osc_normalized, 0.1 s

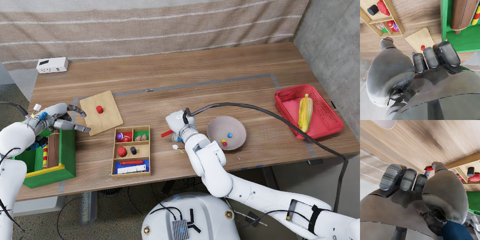R 487 37 122, 26 -4 -97, -96 5 -26, 10, tips -44 -152 230, -44 -170 230, -20 -142 134, 1 -143 131, 21 -149 124. L 547 358 167, -6 -42 -91, 93 32 -20, 69, tips -74 126 220, -74 209 220, -32 149 122, -11 150 120, 9 156 113. Camera 68 86 850, 53 -10 -84, -18 -98 0

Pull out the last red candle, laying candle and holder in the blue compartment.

[-0.044, 0.092, -0.013, 0.021, 0.012, 0.014, 1.00, 0.000, 0.000, 0.000, 0.000, 0.000, 0.000, 0.000, 0.000, 0.000, 0.000, 0.000, 0.000, 0.000, 0.000, 0.000, 0.000, 0.000, 0.000, 0.000, 0.000, 0.000, -0.52, 0.000, 0.000, 0.000, 0.000, 0.000, 0.000, 0.000, 0.000, 0.000, 0.000, 0.000, 0.000, 0.000, 0.000, 0.000]
